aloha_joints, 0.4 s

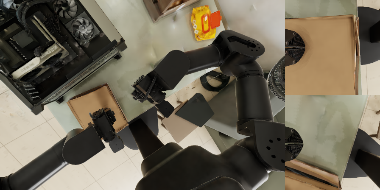R joints -59 -42 79 -122 22 -31 91, 247 -70 191, -10 4 -99, -30 95 7, 0. L joints -72 52 -106 -133 -37 -6 -76, 231 109 135, 0 0 -100, 6 100 0, 0. Camera 361 21 870, -20 -15 -97, -48 -85 24
[-1.252, 0.903, -1.850, -2.320, -0.639, -0.099, -1.333, 0.00, -1.027, -0.742, 1.372, -2.129, 0.388, -0.543, 1.594, 0.00]

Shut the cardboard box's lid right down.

[-1.235, 0.887, -1.861, -2.294, -0.661, -0.095, -1.317, 0.00, -1.027, -0.742, 1.372, -2.129, 0.388, -0.543, 1.594, 0.00]
